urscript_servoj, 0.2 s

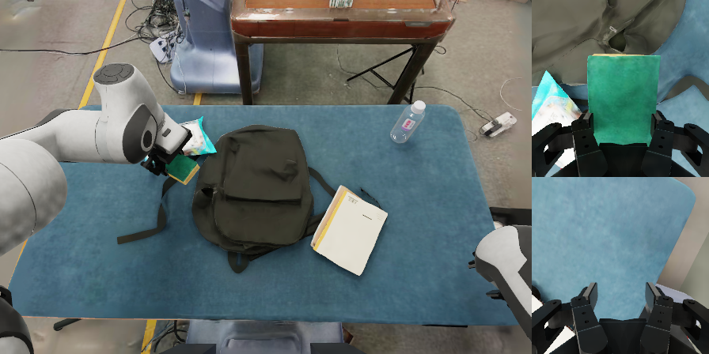R joints -55 -21 11 -159 6 138 -25, 261 -510 174, 0 0 -100, -93 -36 0, 55. L joints 6 15 -8 -119 3 132 72, 571 236 153, -4 1 -100, -86 51 4, 54. Camera 215 -40 855, 40 2 -91, 0 -100 -2
servoj([-0.9633, -0.3717, 0.1852, -2.7779, 0.1016, 2.4062, -0.4447]) # right
rq_move(91) # right
servoj([0.1132, 0.2601, -0.1477, -2.0846, 0.0557, 2.3054, 1.2535]) # left
rq_move(93) # left

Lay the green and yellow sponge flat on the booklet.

servoj([0.0730, 0.1838, -0.1744, -2.1687, 0.0480, 2.3413, 1.1629]) # left
rq_move(213) # left
